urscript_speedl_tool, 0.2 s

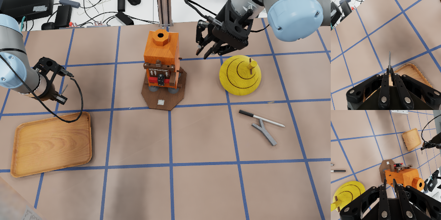R 88 522 435, -44 90 0, -86 -42 29, 25. L -444 686 379, -14 95 26, 88 25 -42, 9. Camera 798, -5 91 42, 100 5 0

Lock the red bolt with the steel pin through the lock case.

speedl(in_tool([0.000, 0.000, 0.000, 0.00, 0.00, 0.00]), a=5) # right
rq_move(184) # right
speedl(in_tool([0.029, 0.036, -0.026, 0.12, 0.11, 0.36]), a=5) # left
rq_move(254) # left
